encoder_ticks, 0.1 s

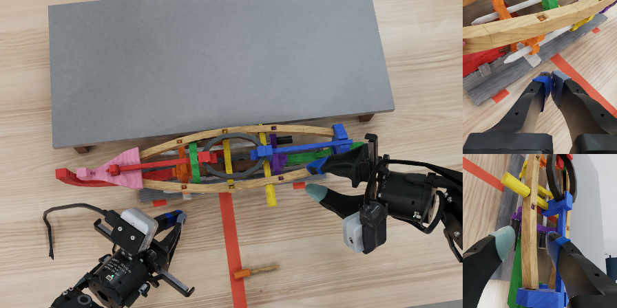R joints 13 42 -41 65 -37 2 57, 274 -114 107, 37 83 -42, 66 8 75, 32. L joints -5 -35 53 68 -34 -12 -23, 253 71 62, 63 -66 -41, -66 -73 18, 0. Camera 130 14 824, 26 -3 -97, -12 -99 0
2201,2527,1578,2785,1629,2076,2697,32,1989,1647,2655,2819,1664,1908,1783,0

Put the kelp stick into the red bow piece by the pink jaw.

2129,2586,1618,2898,1720,2144,2643,33,1994,1586,2666,2904,1694,1893,1821,0
